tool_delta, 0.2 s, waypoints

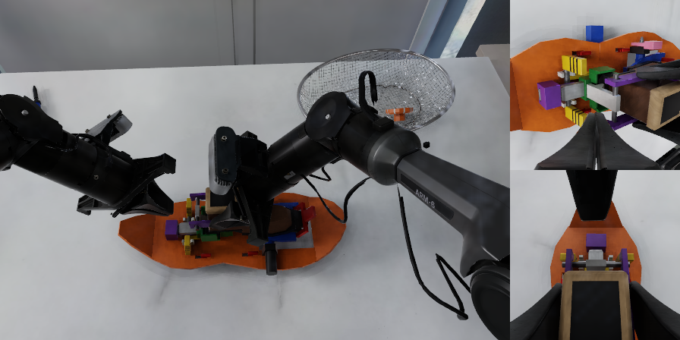R -51 527 293, -68 73 -5, -8 -1 100, 49. L -127 514 286, 58 81 5, 81 -58 4, 0. Camera 643, 0 83 56, 100 0 0

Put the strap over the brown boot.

R499498502500500500458
